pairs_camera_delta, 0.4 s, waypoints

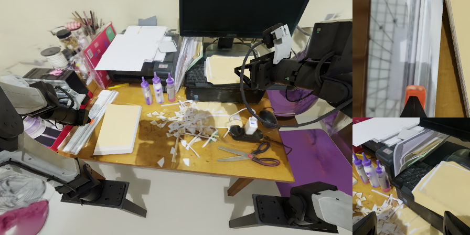R 203 -147 447, -51 -38 77, 83 -47 31, 63. L -385 12 676, 13 18 97, 99 7 -15, 0. Camera 562, -5 -60 -80

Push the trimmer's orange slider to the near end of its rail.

R: position x=+0 y=+0 z=+0 rotation rx=+0.1 ry=+0.0 rz=-0.1 grip=+1 | L: position x=-21 y=+69 z=-42 rotation rx=-9.2 ry=-2.4 rz=+0.2 grip=+1
